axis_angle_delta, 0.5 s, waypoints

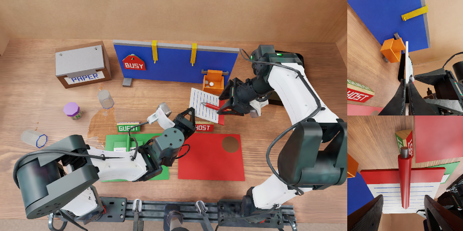R 313 -159 168, 2 57 -82, -98 15 8, 55. L 285 -55 168, 88 -44 -18, 2 -34 94, 5. Camera -47 1 799, 45 0 -89, 1 -100 1

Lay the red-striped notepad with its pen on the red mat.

right position: 0.0 1.4 -1.1; rotation: -0.07 -0.99 0.13 0.8; gripper: 5.5
left position: 0.0 0.0 0.0; rotation: 0.18 0.97 0.18 0.1; gripper: 0.0
